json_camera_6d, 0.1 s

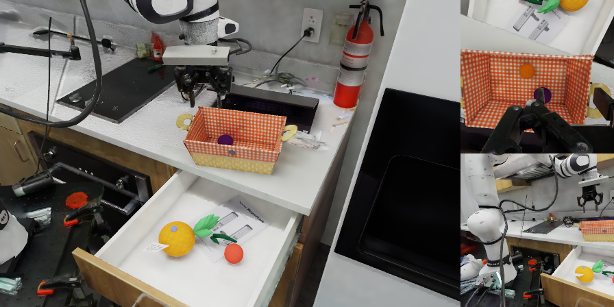R -61 -125 870, 4 79 61, -99 -5 13, 66. Camera 836, 0 -78 -62
{"arm": {"position": [-0.061, -0.125, 0.870], "rotation": [-0.140, 0.606, -0.783, -0.989, -0.055, 0.134], "gripper": 0.066}}

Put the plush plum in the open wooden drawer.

{"arm": {"position": [-0.049, -0.138, 0.881], "rotation": [-0.140, 0.616, -0.775, -0.990, -0.090, 0.107], "gripper": 0.066}}
